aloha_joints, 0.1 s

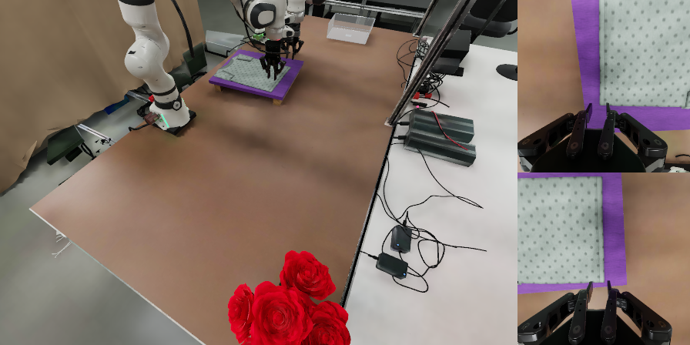R joints 25 11 26 -127 -10 136 -34, 345 -127 155, 0 0 -100, 100 2 0, 36. L joints 21 42 -79 -123 50 122 4, 342 111 156, 1 0 -100, -100 -4 -1, 36. Camera 816 -1091 779, -30 50 -81, 87 49 -2
[0.375, 0.725, -1.371, -2.139, 0.873, 2.127, 0.078, 0.40, 0.430, 0.191, 0.459, -2.213, -0.166, 2.367, -0.601, 0.40]

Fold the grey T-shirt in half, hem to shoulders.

[0.357, 0.735, -1.341, -2.146, 0.895, 2.149, 0.064, 0.40, 0.435, 0.218, 0.450, -2.217, -0.187, 2.394, -0.588, 0.40]
